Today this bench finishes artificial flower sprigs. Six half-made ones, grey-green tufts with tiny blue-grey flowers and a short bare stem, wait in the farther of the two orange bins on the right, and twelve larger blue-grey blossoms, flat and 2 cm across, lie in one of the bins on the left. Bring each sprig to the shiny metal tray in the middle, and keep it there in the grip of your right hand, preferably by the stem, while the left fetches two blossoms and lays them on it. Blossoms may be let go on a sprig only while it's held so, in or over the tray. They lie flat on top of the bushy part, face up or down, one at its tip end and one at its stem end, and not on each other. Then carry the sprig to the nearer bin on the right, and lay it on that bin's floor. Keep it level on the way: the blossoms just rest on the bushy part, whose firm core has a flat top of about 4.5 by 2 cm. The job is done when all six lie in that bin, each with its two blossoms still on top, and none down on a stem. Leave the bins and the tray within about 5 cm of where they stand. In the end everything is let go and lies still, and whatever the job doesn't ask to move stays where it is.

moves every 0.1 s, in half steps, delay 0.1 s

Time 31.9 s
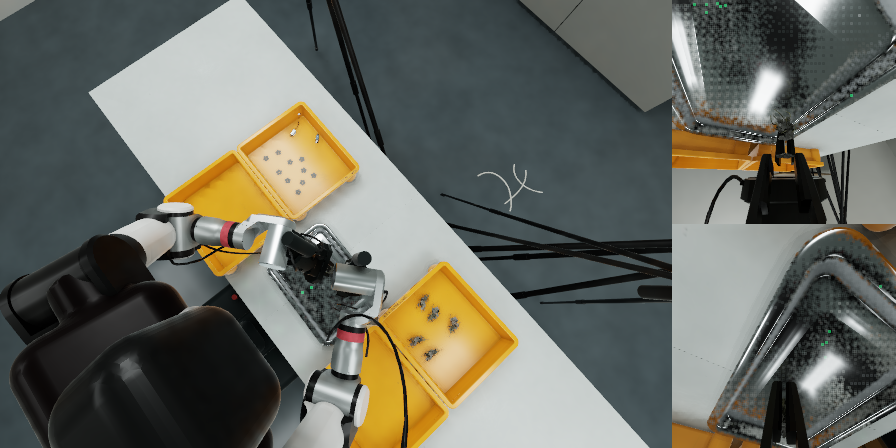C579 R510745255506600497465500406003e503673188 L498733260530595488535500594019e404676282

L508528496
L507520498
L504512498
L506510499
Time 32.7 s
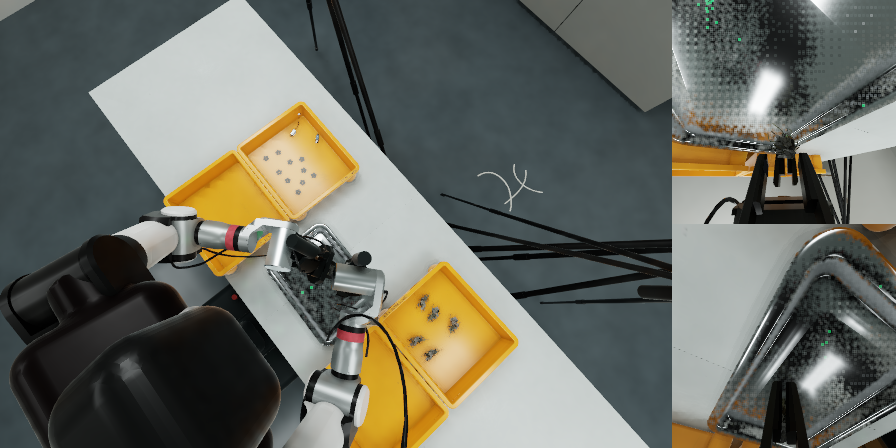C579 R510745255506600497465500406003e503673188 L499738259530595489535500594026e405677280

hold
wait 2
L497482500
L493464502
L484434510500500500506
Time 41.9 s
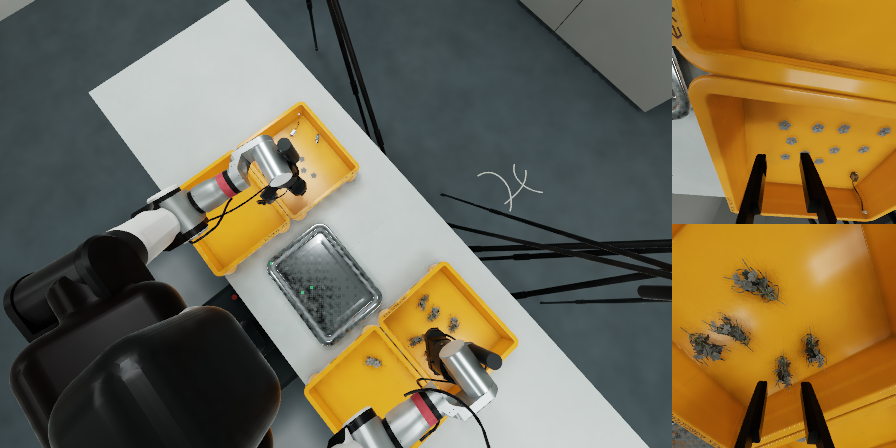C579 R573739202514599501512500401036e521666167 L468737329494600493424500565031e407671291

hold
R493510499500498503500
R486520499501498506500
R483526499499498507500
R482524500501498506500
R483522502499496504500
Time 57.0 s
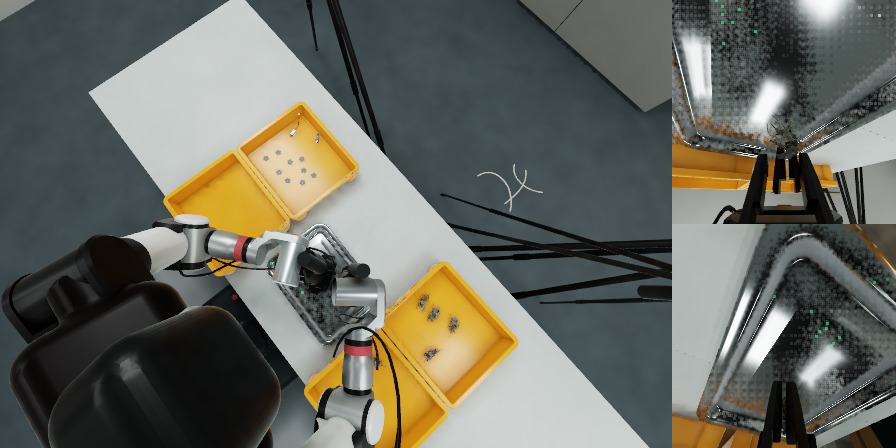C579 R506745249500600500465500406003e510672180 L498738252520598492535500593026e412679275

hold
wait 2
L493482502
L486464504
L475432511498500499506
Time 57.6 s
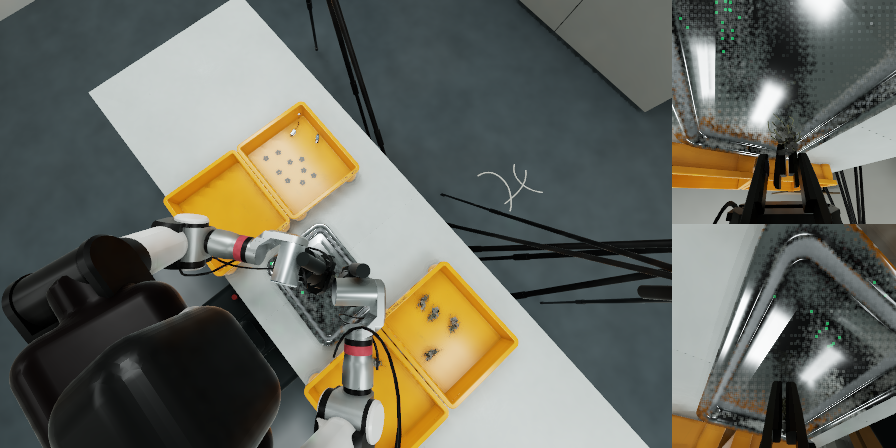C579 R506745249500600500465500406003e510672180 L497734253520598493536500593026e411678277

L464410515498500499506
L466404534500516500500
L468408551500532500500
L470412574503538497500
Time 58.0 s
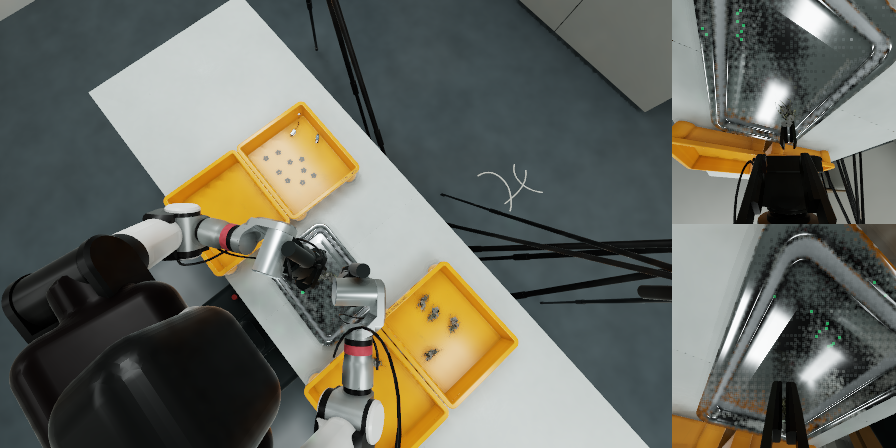C579 R506745249500600500465500406003e510672180 L489716259518598489547501588031e408674286

L466418578503538497500
L465420580501536498500e486426592
L463420579501536498500e484416591
L481452554504520498500
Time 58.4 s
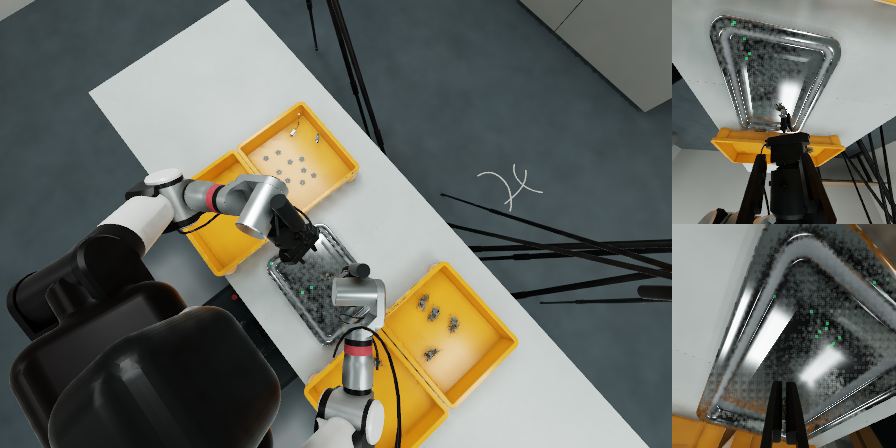C579 R506745249500600500465500406003e510672180 L481699274515598484570501571031e406663301

L496486520
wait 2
Le503500500
L502502504500502500500e502500501
L505506512501504498500e500500500
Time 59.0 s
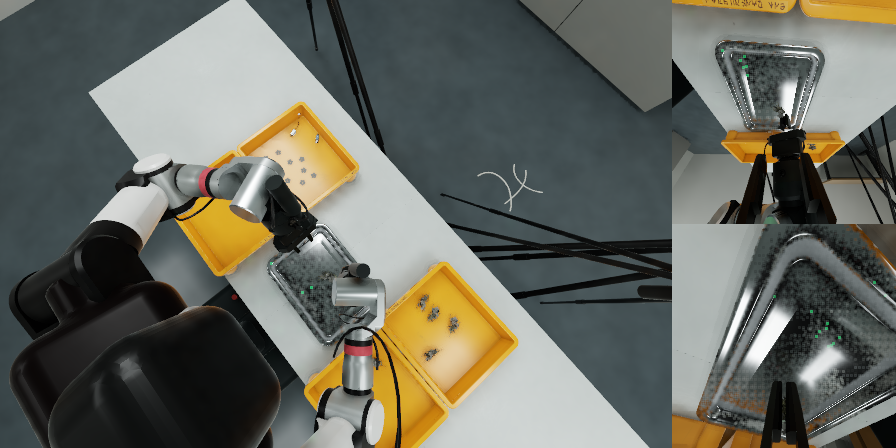C579 R506745249500600500465500406003e510672180 L481697276515598485572500570031e405659305

L511508522504506495500e500500500
L514512527505506494500e498500499
L514516533506506492500e498500499
L514518540508508494500e498502499
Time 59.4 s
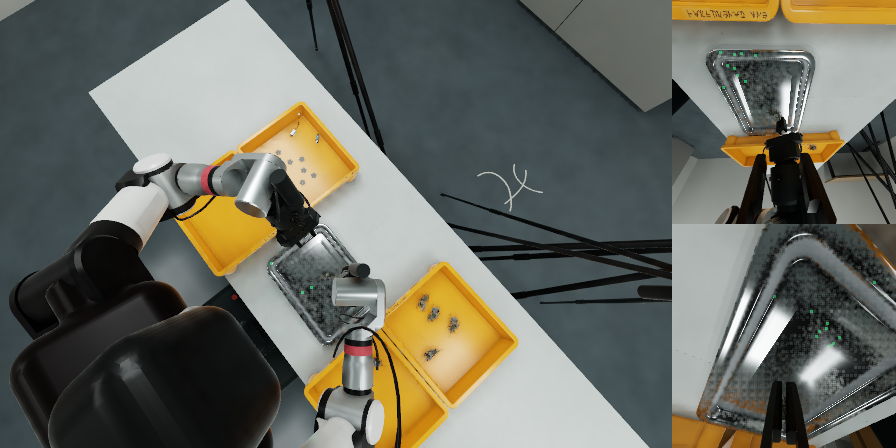C579 R506745249500600500465500406003e510672180 L483700282518598488575494565031e405659306

L513520547509510495500e498500499
L515524551509512492500e497500500
L514526556510512490500e496502499
L509530562514512493500e496502499
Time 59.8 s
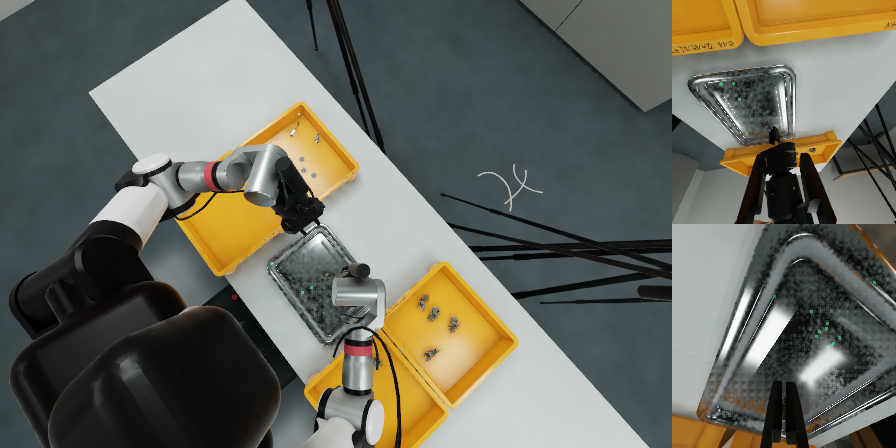C579 R506745249500600500465500406003e510672180 L486705292523597493581485557031e405659305

L505532566516514493500e496500499
L502534569516516493500e496500499
L496536574517518496500e496500499
L490538578518518497500e496500499
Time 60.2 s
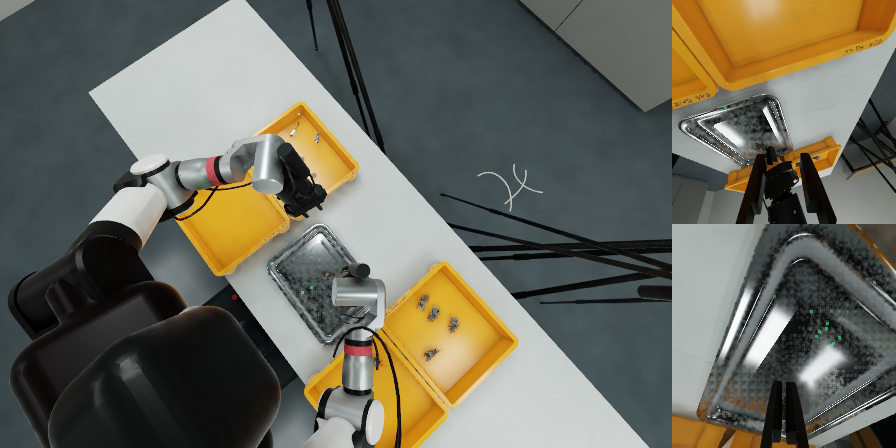C579 R506745249500600500465500406003e510672180 L487712307527596502587475543031e404659305

L486540579520518498500e496502499
L481542580520520498500e496502499
L475542581518520500500e494502498
L468544577519520502500e496502499
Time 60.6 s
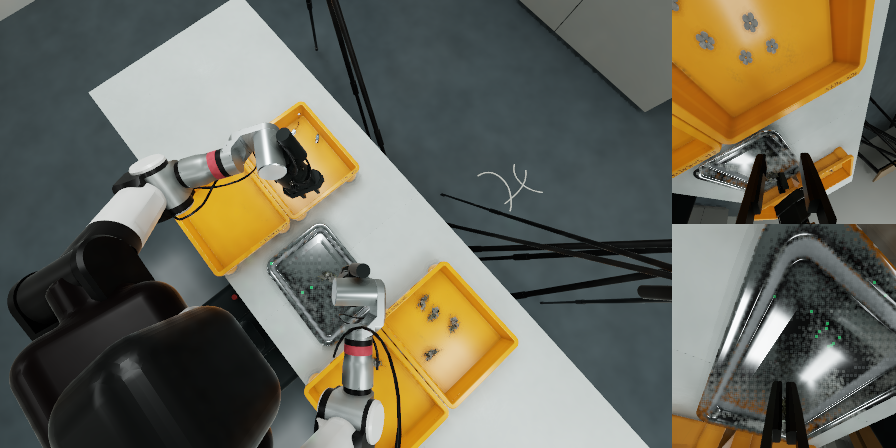C579 R506745249500600500465500406003e510672180 L483720323529595512592469524031e403659305

L463544576520522504500e496502499
L457544574521524507500e494502498
L453542570519524508500e496502499
L448542566518524507500e494502498
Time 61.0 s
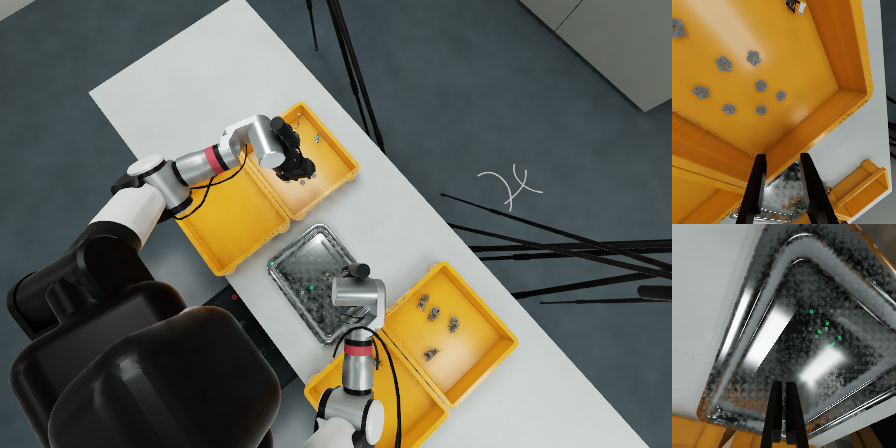C579 R506745249500600500465500406003e510672180 L474729339529594521596471501031e403659305

L446540562516522508500e494502498
L442540558515522510500e496500499
L441536552514524511500e496500499
L436534549513522513500e496500499
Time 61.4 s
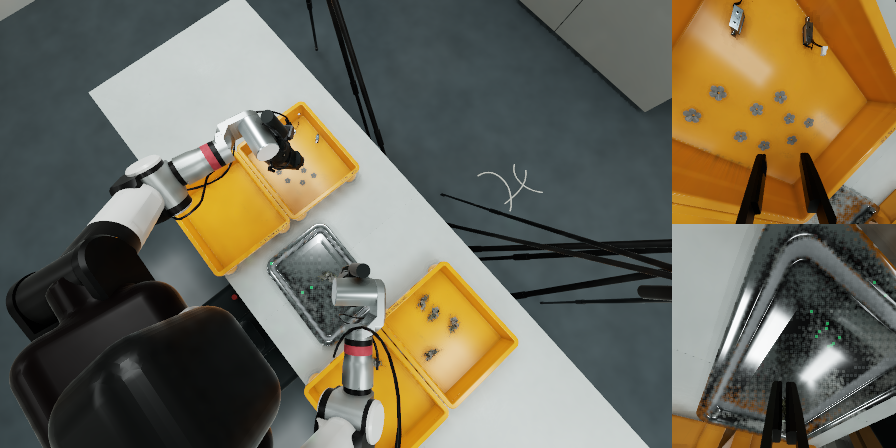C579 R506745249500600500465500406003e510672180 L463737351527593526595479479031e402659305

L440532544513522513500e496500499
L440530538510520513500e496500499
L444526534508518512500e496500499
L446524531508518512500e496502499
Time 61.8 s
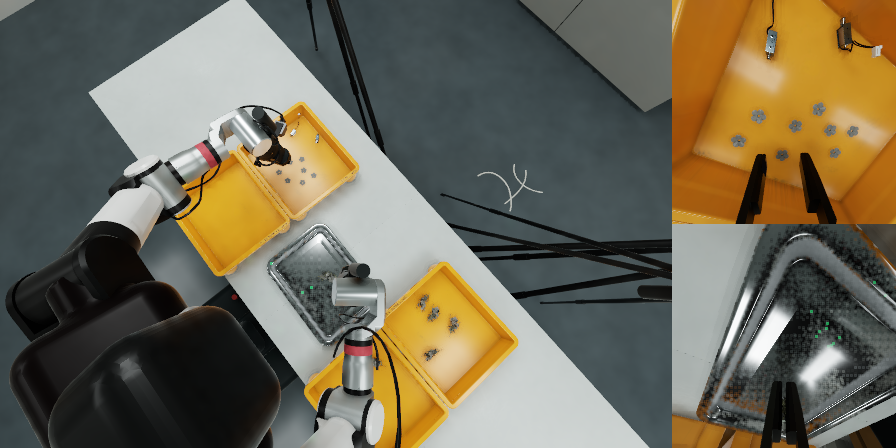C579 R506745249500600500465500406003e510672180 L451743359523593529592489462031e401659305

L450522526507516511500e496502499
L456518518505514509500e496502499
L463514513504512508500e496502499
L470512511502510507500e498500499
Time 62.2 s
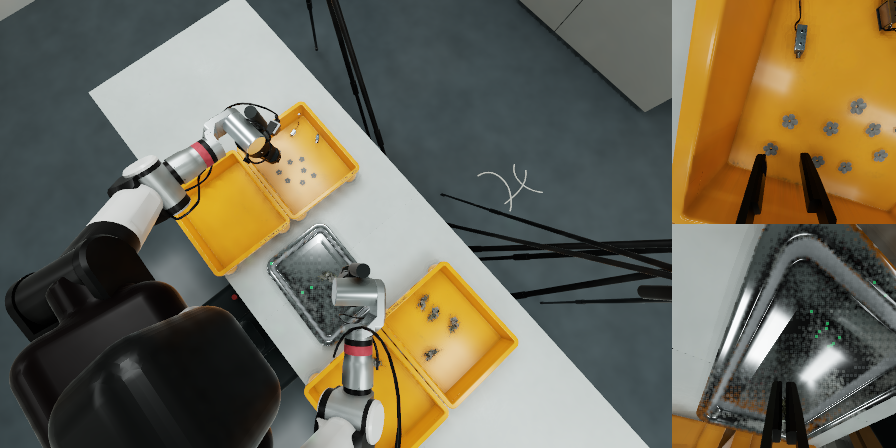C579 R506745249500600500465500406003e510672180 L442746364519593531587498452031e401659305

L478510508502506504500e500500500
L488506505e498500499
L495502503e500500500
hold
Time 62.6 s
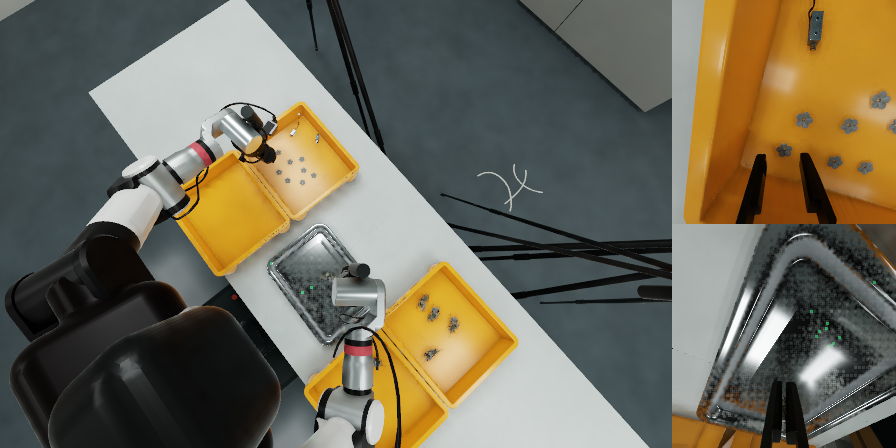C579 R506745249500600500465500406003e510672180 L439747365518593531586500449031e401659305

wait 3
L500512503
L500524503
L506530499
L506520499
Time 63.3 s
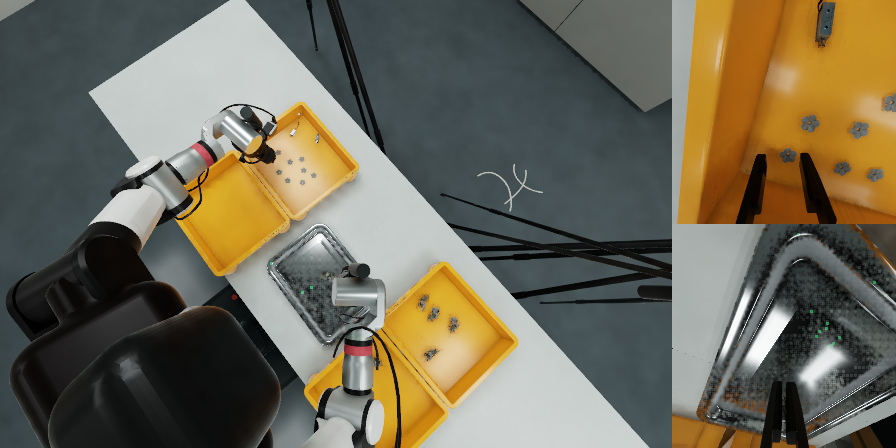C579 R506745249500600500465500406003e510672180 L438751365518593531586500449031e403660305

L506512499
L506510499
L504506498500502500482
L504502498500502500482
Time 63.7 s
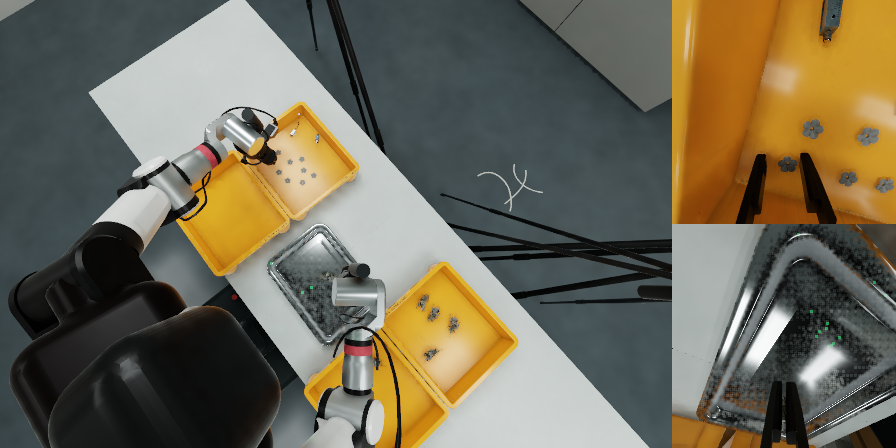C579 R506745249500600500465500406003e510672180 L439753366518593531586500449024e406660304

L504502498500500500489
L504502498500500500495
L504502498500500500495
L503502497
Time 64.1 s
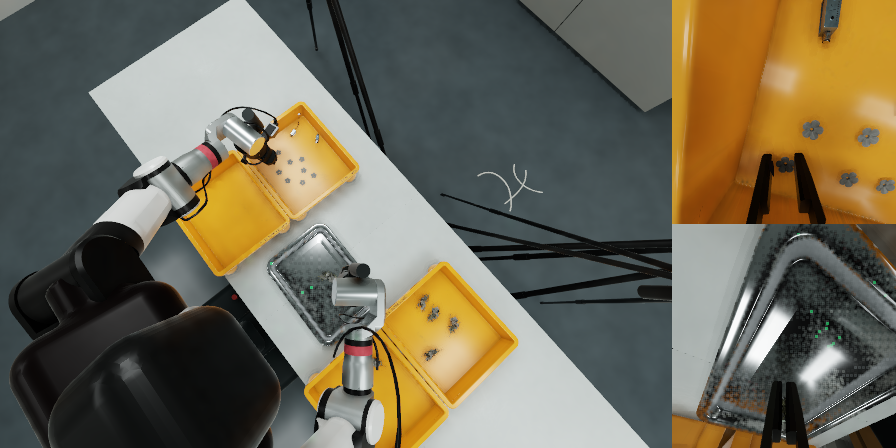C579 R506745249500600500465500406003e510672180 L439753366518593531586500449018e404660305

L503484497500500500505
L503466497
L497430497
L500406490
L511402471500484500500
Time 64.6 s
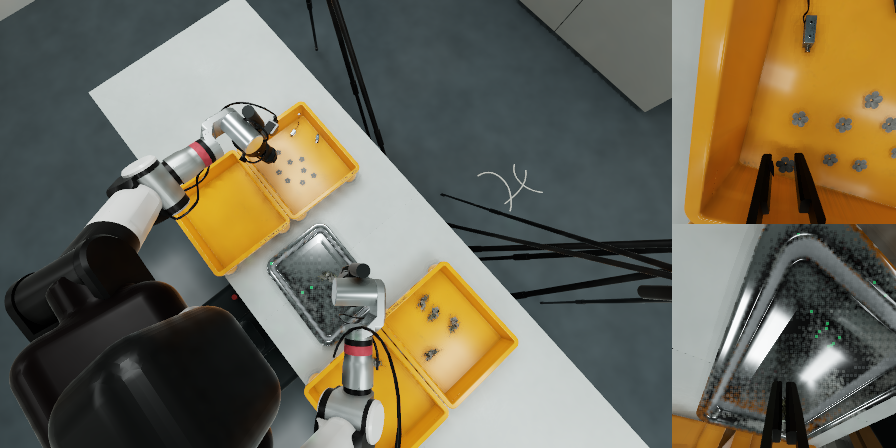C579 R506745249500600500465500406003e510672180 L441741363518593531586500449018e398659305

L520406451500468500500
L527414439502464501500
L529418433502464501500
L534420427500464500500
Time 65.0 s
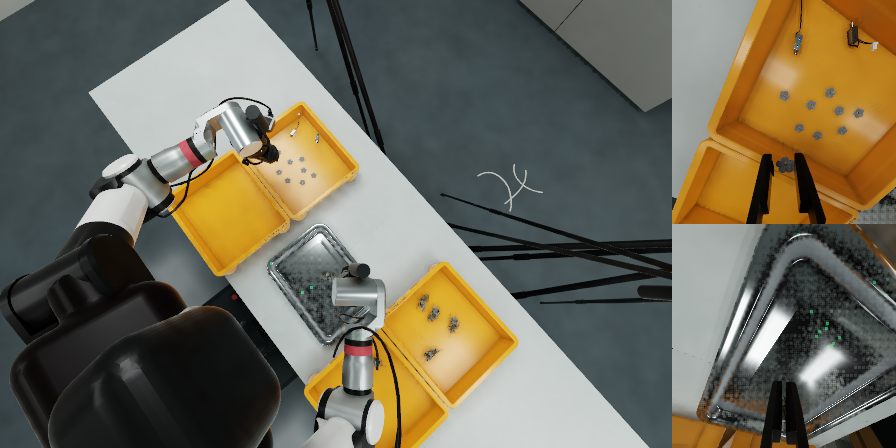C579 R506745249500600500465500406003e510672180 L446722351509594534597500474018e393658304

L537420427501464498500
L540418429503464500500
L540418429501464498500e524464533
L527450460501482498500e508460535
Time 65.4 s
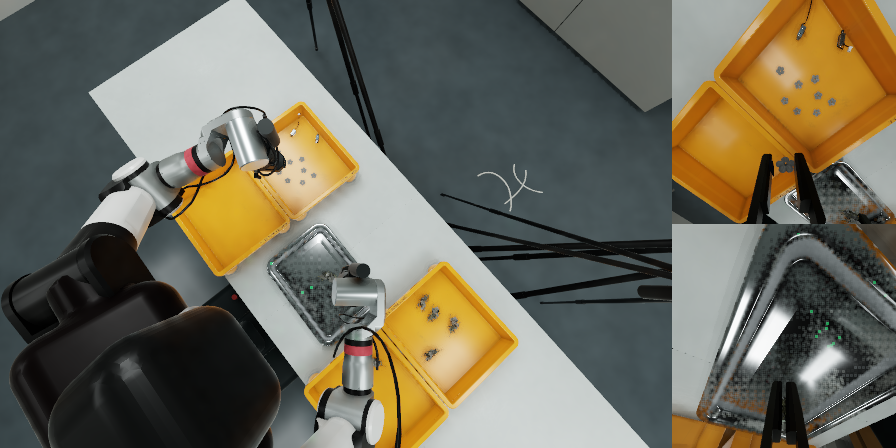C579 R506745249500600500465500406003e510672180 L454707334500594534600499504018e396658305

L501482498
L496498502
L497498503
L497498503
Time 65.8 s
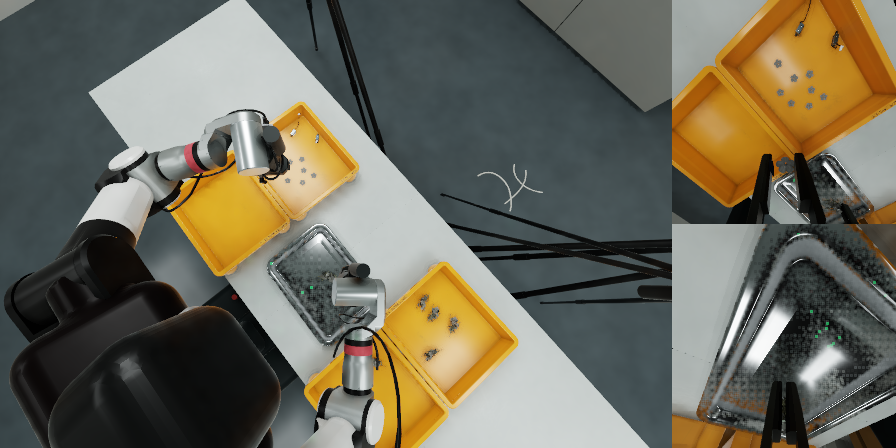C579 R506745249500600500465500406003e510672180 L454704334499593536600500504018e397654308

L497498503
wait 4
L501502498500498500500e501502498
L505508491500494497500e503506497
L512518479498488496500e506512492
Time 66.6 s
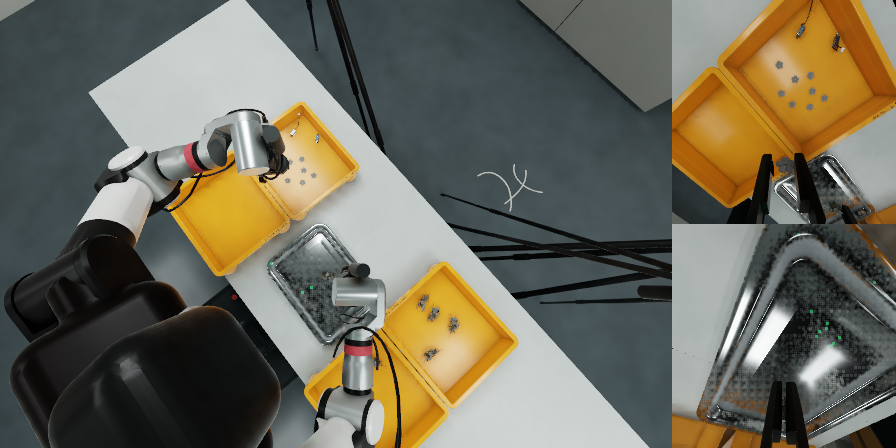C579 R506745249500600500465500406003e510672180 L454705334498593536600500506018e397655308

L518528468497484495500e510518488
L523536459495480493500e513522485
L526540449495476493500e514526480
L528544440494472492500e518530476
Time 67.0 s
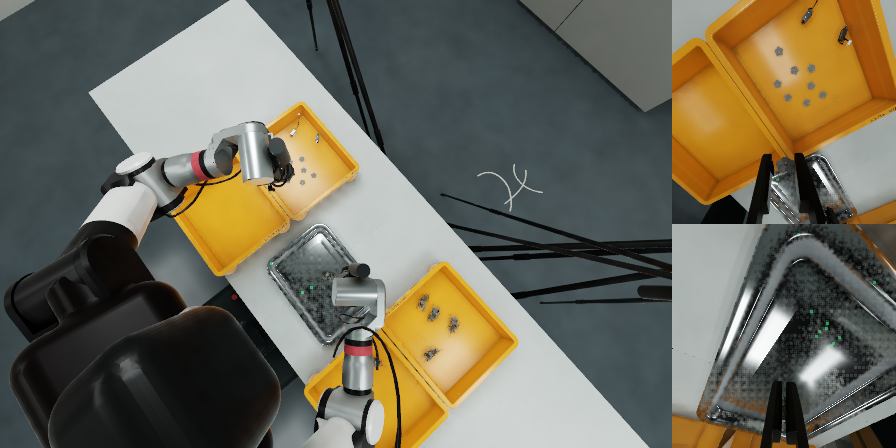C579 R506745249500600500465500406003e510672180 L458711326496594534597496522018e399659305

L535546433492470491500e519532471
L537548424491468492500e520532470
L540546417489466491500e521534465
L543542411490466490500e521534463
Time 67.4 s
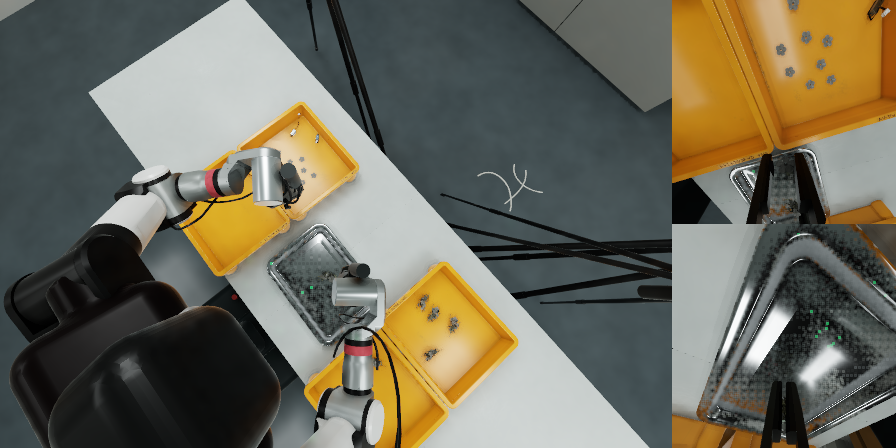C579 R506745249500600500465500406003e510672180 L466720312495596527589492546018e403665299

L544540406489466488500e520532460
L543538401488464490500e520530460
L543532398488464490500e522528458
L544526396488466490500e522526458
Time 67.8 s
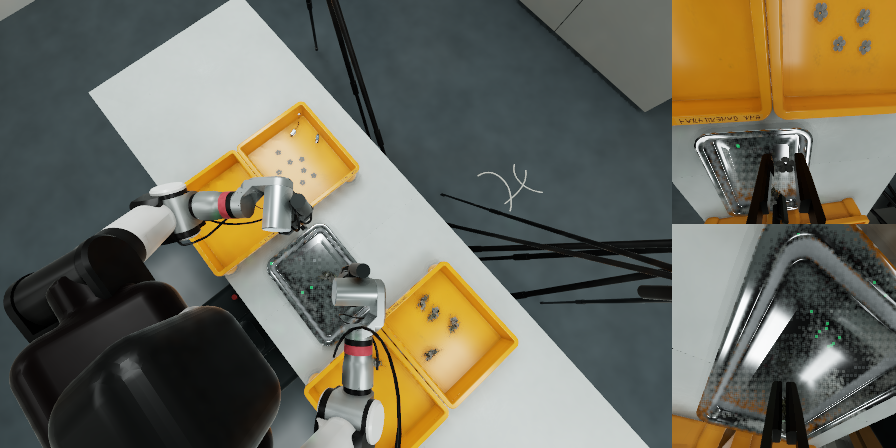C579 R506745249500600500465500406003e510672180 L475728292496598519571490569018e407671291

L540520398486468491500e522524458
L538514401484470492500e519522458
L537508406486470491500e518518460
L533506413488472493500e517516464
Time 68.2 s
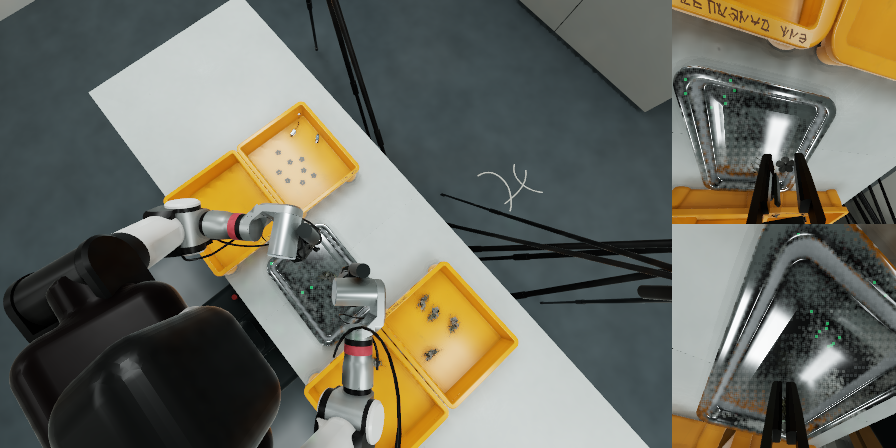C579 R506745249500600500465500406003e510672180 L482731273498600509552493585018e411676283

L529502421487478494500e514514467
L525500432488480495500e511510471
L520498444491484495500e509508476
L514498457493490496500e504506483
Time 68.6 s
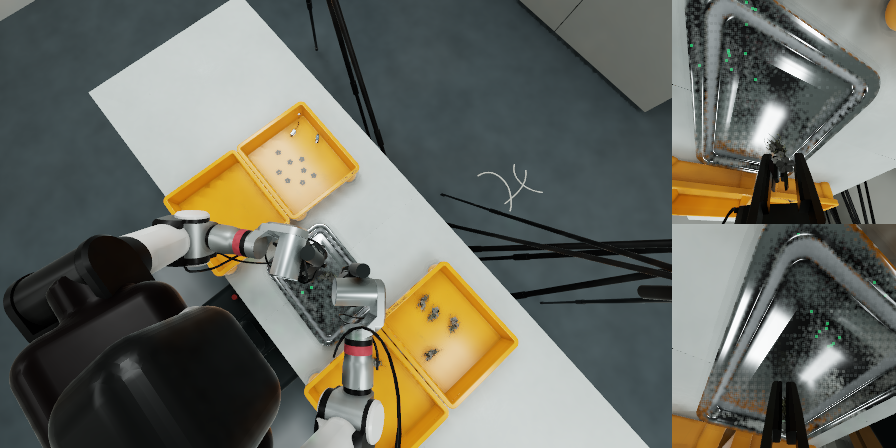C579 R506745249500600500465500406003e510672180 L488731260501600501538498593018e414678277

L508498475494494498500e502504488
L503500487e499502494
L501500496
hold
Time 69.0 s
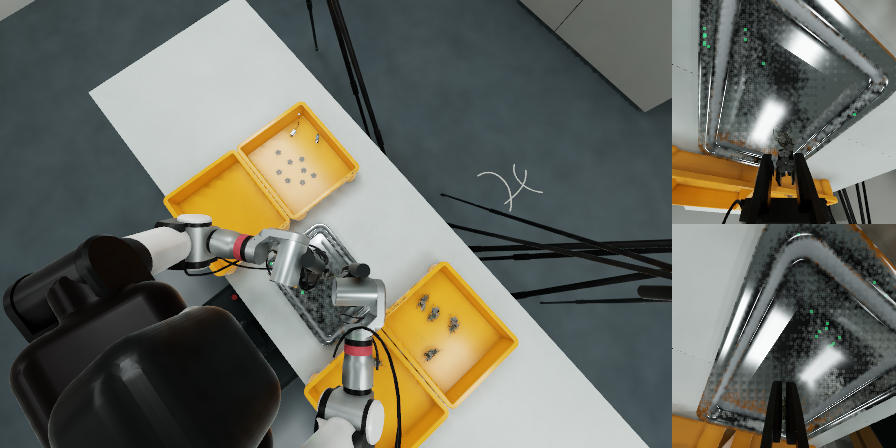C579 R506745249500600500465500406003e510672180 L488731257502600499536500593018e415678275

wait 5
L505510497
L512522495
L512526495
L515524494e515492513
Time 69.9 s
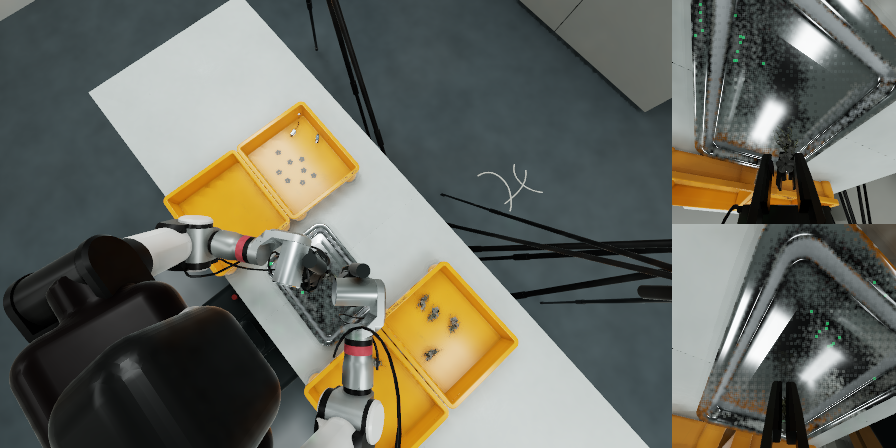C579 R506745249500600500465500406003e510672180 L490734255502600498535501594018e416678275

L514522496e517492517
L507518504
L502514504
L500508503502500501514
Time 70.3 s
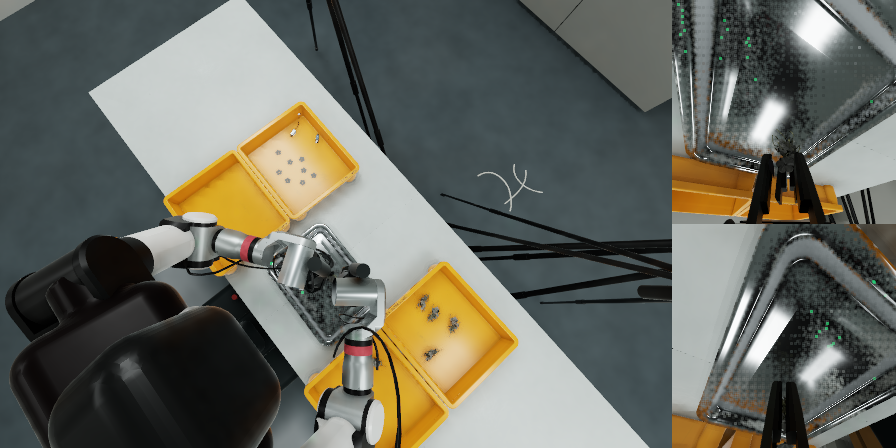C579 R506745249500600500465500406003e510672180 L492738255502600498535501594018e417678276

L500502503502500501508
hold
hold
hold
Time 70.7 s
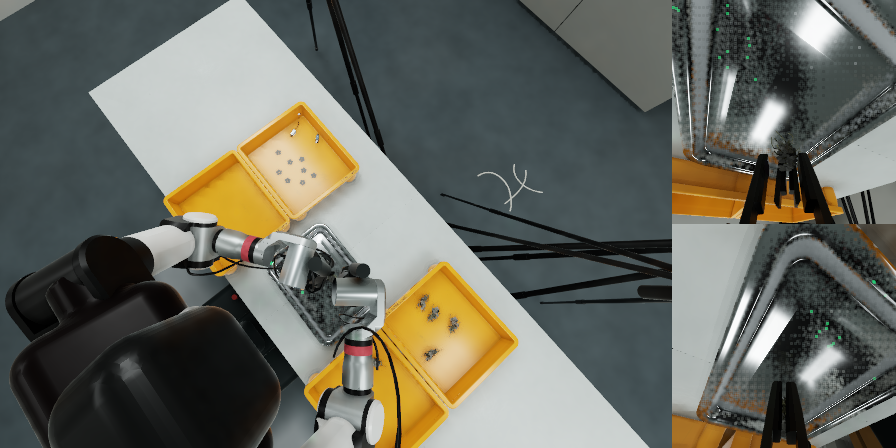C579 R506745249500600500465500406003e510672180 L492738255502600499535501594026e418678276

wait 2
L500482500
L500464500
L502432501500500497506e513486529
L500408503501500498506e521478541
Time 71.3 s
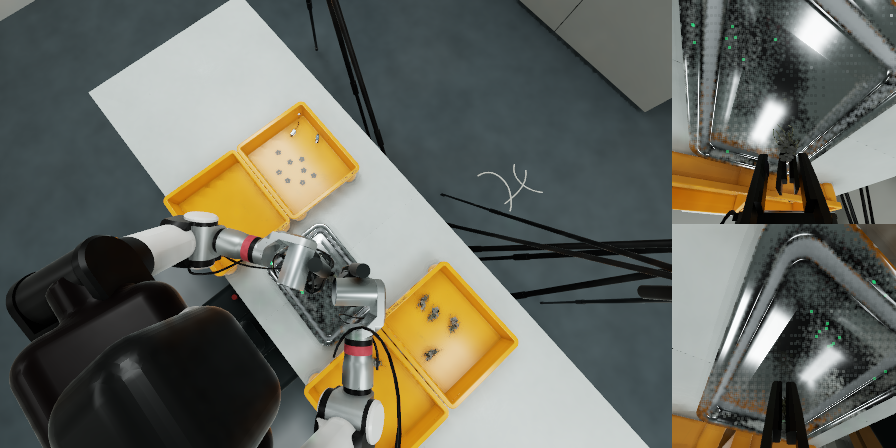C579 R506745249500600500465500406003e510672180 L492731254501600498534501594028e419677278

L493402531501486498500
L484406554501470498500
L486448543501478498500
L495486512e496490520
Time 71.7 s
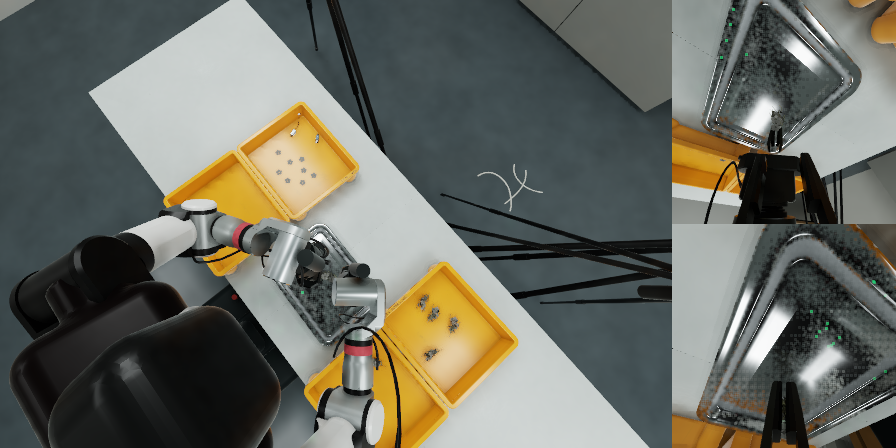C579 R506745249500600500465500406003e510672180 L490713262502600500521500598031e420674284

Le500492516
hold
hold
hold
